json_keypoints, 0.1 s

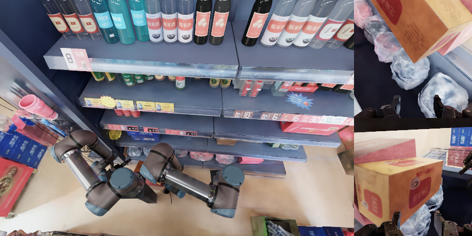R 150 165 -760, 58 60 -55, 19 56 81, 54. L 289 483 -741, 69 -45 -57, -16 68 -72, 53. Camera -196 -11 729, 55 1 -83, -2 -100 -2
{"right": {"points": [80.5, 92.6, -694.7, 143.5, 143.9, -790.5, 157.4, 185.3, -730.5]}, "left": {"points": [206.3, 537.2, -672.0, 282.8, 508.4, -767.3, 294.3, 458.4, -714.6]}}

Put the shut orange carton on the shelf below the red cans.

{"right": {"points": [54.4, 70.5, -715.8, 119.2, 114.5, -813.9, 119.5, 167.2, -762.3]}, "left": {"points": [200.1, 509.1, -699.2, 275.5, 464.9, -789.4, 284.1, 421.1, -730.5]}}
